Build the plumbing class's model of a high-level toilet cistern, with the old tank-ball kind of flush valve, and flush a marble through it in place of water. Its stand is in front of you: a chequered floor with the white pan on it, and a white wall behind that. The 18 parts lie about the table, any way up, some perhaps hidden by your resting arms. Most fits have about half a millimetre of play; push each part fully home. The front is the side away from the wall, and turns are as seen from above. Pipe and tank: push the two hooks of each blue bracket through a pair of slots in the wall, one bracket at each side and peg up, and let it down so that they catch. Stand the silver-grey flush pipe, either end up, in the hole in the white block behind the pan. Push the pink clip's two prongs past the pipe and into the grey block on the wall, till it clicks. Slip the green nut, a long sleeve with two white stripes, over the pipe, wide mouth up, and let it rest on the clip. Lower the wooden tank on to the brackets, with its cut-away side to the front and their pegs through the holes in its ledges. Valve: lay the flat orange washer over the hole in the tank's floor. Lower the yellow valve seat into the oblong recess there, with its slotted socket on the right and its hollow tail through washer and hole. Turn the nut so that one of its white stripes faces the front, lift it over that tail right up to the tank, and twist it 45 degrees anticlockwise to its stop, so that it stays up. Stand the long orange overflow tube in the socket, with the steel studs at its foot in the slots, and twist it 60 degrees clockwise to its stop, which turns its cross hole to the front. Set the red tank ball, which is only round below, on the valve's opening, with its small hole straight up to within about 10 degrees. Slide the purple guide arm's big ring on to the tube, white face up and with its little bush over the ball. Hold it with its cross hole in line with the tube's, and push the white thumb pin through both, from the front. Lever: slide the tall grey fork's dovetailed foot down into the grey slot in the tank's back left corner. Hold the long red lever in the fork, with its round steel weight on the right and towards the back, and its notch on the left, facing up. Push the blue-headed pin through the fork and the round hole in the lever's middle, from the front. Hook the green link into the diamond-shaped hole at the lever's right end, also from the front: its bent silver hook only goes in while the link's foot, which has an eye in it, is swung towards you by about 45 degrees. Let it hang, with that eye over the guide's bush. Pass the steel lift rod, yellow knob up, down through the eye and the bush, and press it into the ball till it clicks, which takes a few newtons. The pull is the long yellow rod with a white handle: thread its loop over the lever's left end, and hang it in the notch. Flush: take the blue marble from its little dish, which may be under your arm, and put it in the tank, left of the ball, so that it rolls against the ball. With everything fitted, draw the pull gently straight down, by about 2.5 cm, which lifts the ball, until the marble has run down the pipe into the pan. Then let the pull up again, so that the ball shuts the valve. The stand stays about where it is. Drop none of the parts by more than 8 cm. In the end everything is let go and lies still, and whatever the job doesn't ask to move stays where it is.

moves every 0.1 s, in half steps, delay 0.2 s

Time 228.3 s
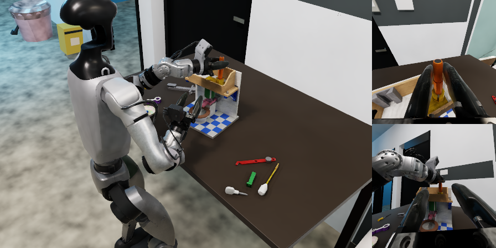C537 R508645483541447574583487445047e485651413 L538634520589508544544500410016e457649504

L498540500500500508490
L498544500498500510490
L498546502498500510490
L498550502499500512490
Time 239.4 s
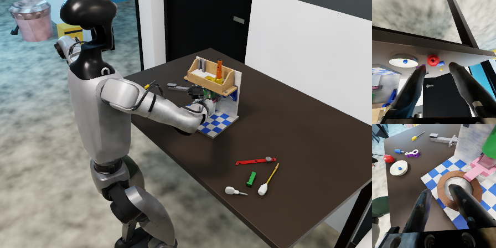C537 R506684512475563573595500532035e504636438 L437685533530576557414495551044e397624530

R496504498
R496504498
R496504498
hold
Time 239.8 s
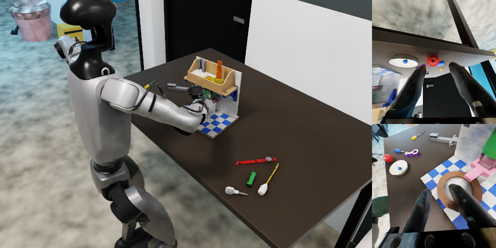C537 R506684512475564573595500532035e504636438 L437685533530576557414495551044e397624530

hold
R498502498498498500466
R500502500500500500466
R496504498498498502480
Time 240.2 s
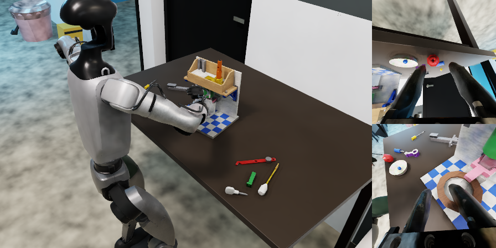C537 R506684512476564573595499532028e504636439 L437685533530576557414495551044e397624530

R496504496498500502483
R496504496498500502483
R496504496498500502483
R496504496
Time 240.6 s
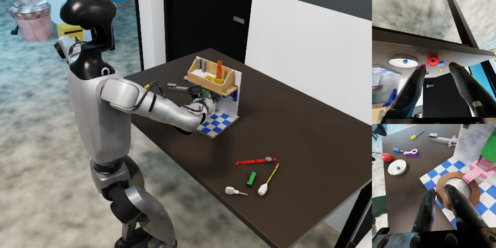C537 R506683513476564573595498533018e504636439 L437685533530576557414495551044e397624530

R496504496
R496504496
R496504496
R496504496
R496504496
R496504496
R496504496
R496504490498498502490
R495504484498496502490
R493504478498494502490
R493504472498492504490
R493504470498492504490
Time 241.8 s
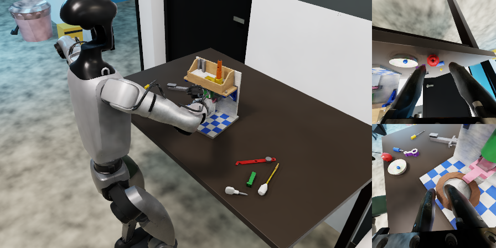C537 R506683512476564573594497533018e504636438 L437685533530576557414495551044e397624530

R495506472498492502490
R495506472496492502490
R495506470496494502490
R495506468496494502490
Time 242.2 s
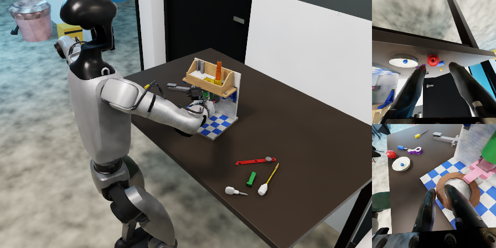C537 R505683509473563573593497537017e504636436 L437685533530576557414495551044e397624530

R495506468496492502490
R495506470496492502490
R495506470496492502490
R495506468496492502490
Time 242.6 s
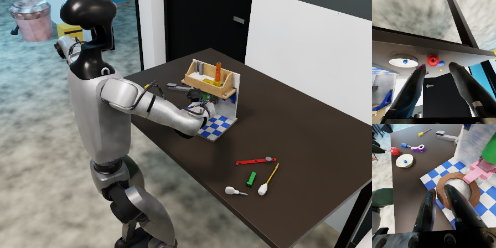C537 R505683506471563572592497540016e504635433 L437685533530576557414495551044e397624530

R495506468496492504490
R495506474496496504490
R495506476496496502490
R495506474496494502490
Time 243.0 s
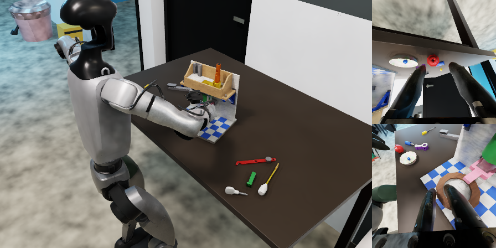C537 R504683503468563571590497543016e504634431 L437685533530576557414495551044e397624530

R497506476496494502490
R497506474496494502490
R497506472496494502490
R495506474496496502490
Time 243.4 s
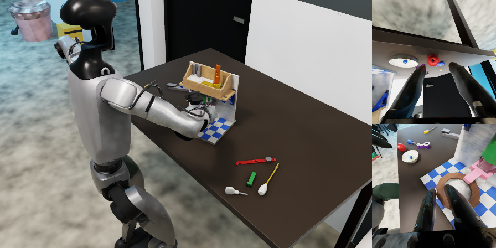C537 R504683501467563570589497545015e504634430 L437685533530576557414495551044e397624530

R497506480496496502490
R497508484496498502490
R499508484
R497508486
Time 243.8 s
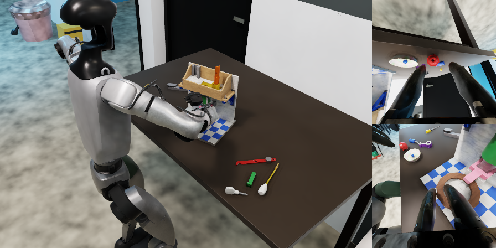C537 R504683499466563570589497546015e504634429 L437685533530576557414495551044e397624530

R497508486494498502490
R499508486494498502490
R499508486494498502490
R497506486
R499508486
R499506486
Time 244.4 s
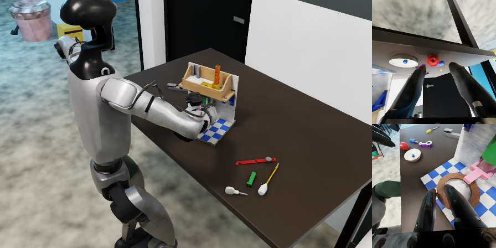C537 R504683499465563570588497547015e504634429 L437685533530576557414495551044e397624530

R497506486 L508506504502502496511
R497506486 L516512509502504492511
R499506486 L521516513502506490506
R497506486 L525516515502506490500
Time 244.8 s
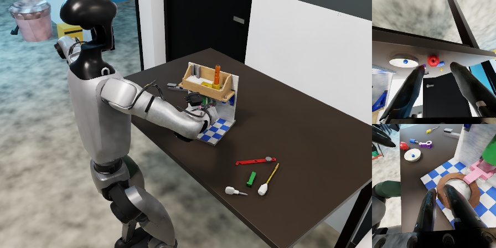C537 R504683499465563570588497547015e504634429 L438686533531576557414496551052e397624530

R497506486 L521518517502502492500
R499506486 L517520519
R497506486 L513518517
R497506486 L511514516
